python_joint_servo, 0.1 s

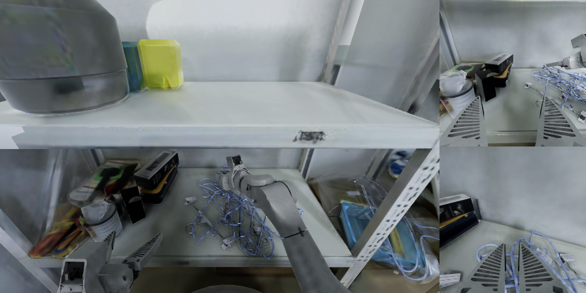R joints -40 1 -19 -108 1 -57 4, 679 15 99, 81 34 -48, 39 -92 -1, 26. L joints 128 -3 -7 -163 -4 17 -6, 334 251 161, 93 -2 -37, -2 -100 0, 119. Base. Camera 34 23 617, 87 0 -50, 0 -100 0
right.servo_j([-0.690, 0.022, -0.329, -1.890, 0.011, -0.995, 0.074])
right.gripper.move(0.026)
left.servo_j([2.232, -0.052, -0.129, -2.848, -0.073, 0.297, -0.109])
left.gripper.move(0.119)
base.move(0.000, 0.000, 0.000)

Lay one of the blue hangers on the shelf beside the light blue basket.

right.servo_j([-0.670, 0.026, -0.333, -1.870, 0.010, -0.999, 0.078])
